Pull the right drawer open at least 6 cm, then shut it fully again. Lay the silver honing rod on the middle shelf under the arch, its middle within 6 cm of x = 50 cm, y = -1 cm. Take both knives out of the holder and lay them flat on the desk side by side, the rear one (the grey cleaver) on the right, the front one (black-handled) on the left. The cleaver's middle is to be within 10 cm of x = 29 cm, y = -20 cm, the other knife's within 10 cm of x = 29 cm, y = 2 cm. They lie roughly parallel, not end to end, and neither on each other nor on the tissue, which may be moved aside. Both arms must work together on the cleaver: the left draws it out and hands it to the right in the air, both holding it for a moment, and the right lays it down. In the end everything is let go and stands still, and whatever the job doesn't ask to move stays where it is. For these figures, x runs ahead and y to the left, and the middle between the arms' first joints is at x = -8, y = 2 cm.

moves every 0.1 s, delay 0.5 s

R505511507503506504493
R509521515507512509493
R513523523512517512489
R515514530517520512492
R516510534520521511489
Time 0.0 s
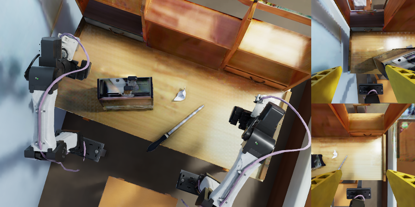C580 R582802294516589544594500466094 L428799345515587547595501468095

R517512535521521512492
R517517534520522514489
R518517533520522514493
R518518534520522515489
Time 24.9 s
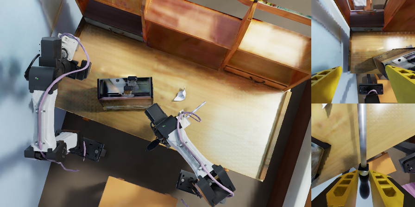C580 R509852284499600500562501422021 L428799345515587547595501468095

R526485520500475479490
R527484520501474479490
R527483521501474478490
R527482523501475478490
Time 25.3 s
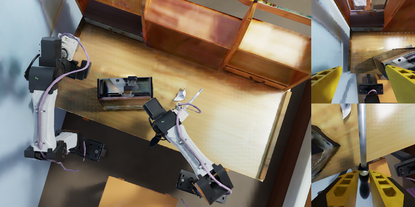C580 R511845290507600505575498434021 L428799345515587547595501468095

R526482524501475478490
R526482525501475478490
R525482525501475478490
R524481527501475478490
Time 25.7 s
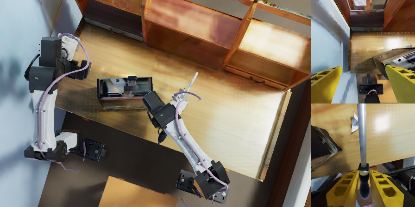C580 R516838296519597511587488453021 L428799345515587547595501468095

R524481530502475478490
R523481533502475478490
R522480535503475478490
R520479540503475478490
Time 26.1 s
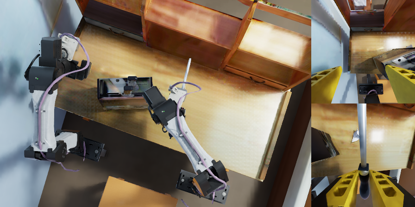C580 R521831303530593520593476473021 L428799345515587547595501468095

R519478543504475478490
R518478548505475479490
R517477550505475479490
R516477553506475479490
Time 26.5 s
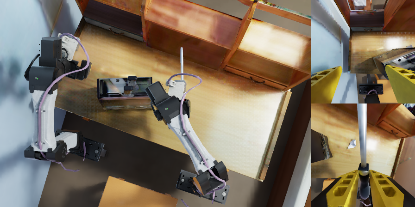C580 R527824310538588529592462495021 L428799345515587547595501468095

R514476555506476480490
R509482545506482484490
R508481546506483485490
R508481549506482485490
